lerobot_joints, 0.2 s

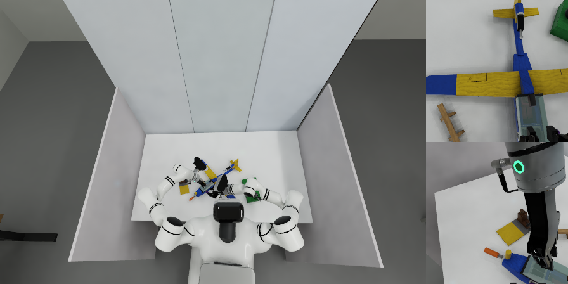R joints 33 103 -135 -99 45 50 1, 268 80 169, 15 62 -77, 92 -38 -13, 28. L joints -39 -91 124 78 113 66 -166, 335 125 117, 5 -32 -95, -79 -60 16, 21. Camera -90 41 1522, 46 2 -89, 0 -100 -2
{"right_j1.pos": 32.7, "right_j2.pos": 103.3, "right_j3.pos": -135.4, "right_j4.pos": -99.0, "right_j5.pos": 45.5, "right_j6.pos": 50.1, "right_j7.pos": 0.5, "right_grip.pos": 44, "left_j1.pos": -39.0, "left_j2.pos": -91.0, "left_j3.pos": 123.7, "left_j4.pos": 78.5, "left_j5.pos": 113.0, "left_j6.pos": 65.7, "left_j7.pos": -166.4, "left_grip.pos": 33}

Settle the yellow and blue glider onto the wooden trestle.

{"right_j1.pos": 32.7, "right_j2.pos": 103.3, "right_j3.pos": -135.4, "right_j4.pos": -99.0, "right_j5.pos": 45.5, "right_j6.pos": 50.1, "right_j7.pos": 0.5, "right_grip.pos": 47, "left_j1.pos": -38.9, "left_j2.pos": -91.7, "left_j3.pos": 124.1, "left_j4.pos": 77.8, "left_j5.pos": 113.6, "left_j6.pos": 65.0, "left_j7.pos": -166.5, "left_grip.pos": 65}
